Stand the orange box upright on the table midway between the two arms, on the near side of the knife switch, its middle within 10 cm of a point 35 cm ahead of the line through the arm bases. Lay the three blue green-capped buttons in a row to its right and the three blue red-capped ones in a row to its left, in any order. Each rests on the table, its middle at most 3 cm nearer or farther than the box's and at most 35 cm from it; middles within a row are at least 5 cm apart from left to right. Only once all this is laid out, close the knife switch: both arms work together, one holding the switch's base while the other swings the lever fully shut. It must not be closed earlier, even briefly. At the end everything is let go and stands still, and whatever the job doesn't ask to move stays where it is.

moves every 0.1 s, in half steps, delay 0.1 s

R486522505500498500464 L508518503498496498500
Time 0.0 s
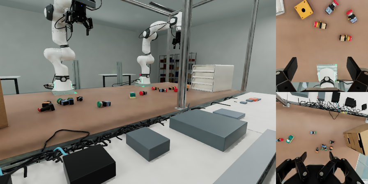C509 R411455464497600498428497431089e335395555 L602452632494599515416503446088e537393718

R469544510500496500464 L518536505496494496500
R455566514500494500466 L528554506493490493500
R440578521500492498485 L531566513493486491500
R432578527498490498500 L531568519491484491500
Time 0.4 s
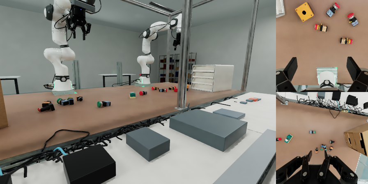C509 R409461464496600499428497430053e334395556 L604458631495599513417503444088e537393718

R444552527498492496500 L518546520493488493500
R443550531498492496500 L516542523493488491500
R443552531498490496500 L518542524491486491500
R437562531498490496500 L522550524491484489500
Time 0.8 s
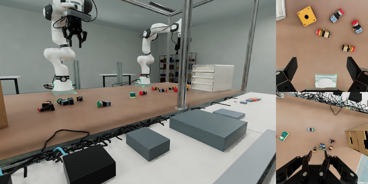C509 R402472466496600499431497428054e330393559 L609468632497599510421504439088e537393719

R450548526498492496500 L516538523493488491500
R448552528498492496500 L518542526493488491500
R448554528498492496500 L520544524491488489500
R441564529498490496500 L526552524491486489500
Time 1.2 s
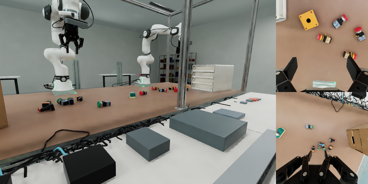C509 R394482469496600499433497426054e326391563 L613477633500600506425504434088e537393721

R452548524498492496500 L518538524493488491500
R450550526498492496500 L518540524493488489500
R448552526498492494500 L520542522493488489500
R442562527498490494500 L524550522491486487500
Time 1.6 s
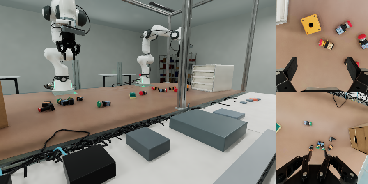C509 R389491470496600500435497424054e324391565 L617485634502600503428503431088e537393721

R452546524498492496500 L518536524495488490500
R452548526498492496500 L522540524495488490500
R452550526498492496500 L526542522493488489500
R446560528498490494500 L532552521493486487500
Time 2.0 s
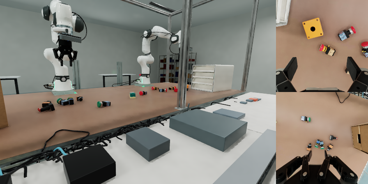C509 R382500473497600500438498422054e322390566 L620493636505600499432503427088e538393722

R454544522498492496500 L525540518495488490500
R450548524498492496500 L527546518495488492500
R450550524496492496500 L531550515495488490500
R446558526496490496500 L537562513493486489500
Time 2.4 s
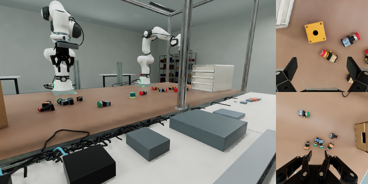C509 R376510475497600501440499420054e322390566 L623500638509600496436502423088e538393722

R454542522496492496500 L531550511495488492500
R454546522498492496500 L527554508495486492500
R456552519498490496500 L528558506495486492500
R454564518498490496500 L530566506493484489500
